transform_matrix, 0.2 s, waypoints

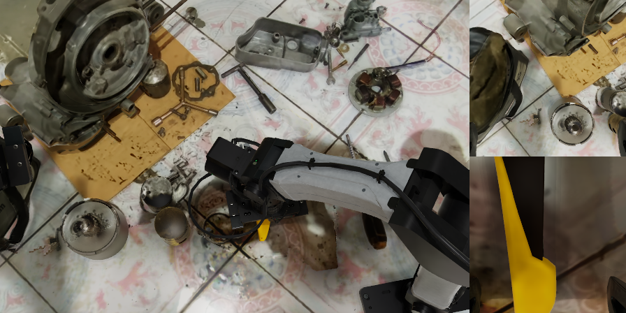R 199 -45 19, -5 -3 -100, 1 -100 3, 88. L 273 323 314, 47 0 -88, -1 -100 0, 98. Camera 26 49 862, 33 -6 -94, -18 -98 0
right matrix: 0.999 0.007 -0.046 0.199 0.005 -0.999 -0.032 -0.045 -0.046 0.032 -0.998 0.019; gripper: 0.088
left matrix: 0.881 -0.009 0.473 0.273 -0.009 -1.000 -0.003 0.323 0.473 -0.002 -0.881 0.314; gripper: 0.098

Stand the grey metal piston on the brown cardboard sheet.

right matrix: 0.999 0.046 0.010 0.203 0.046 -0.999 -0.008 -0.031 0.010 0.008 -1.000 0.081
left matrix: 0.881 -0.010 0.474 0.273 -0.009 -1.000 -0.003 0.323 0.474 -0.002 -0.881 0.314
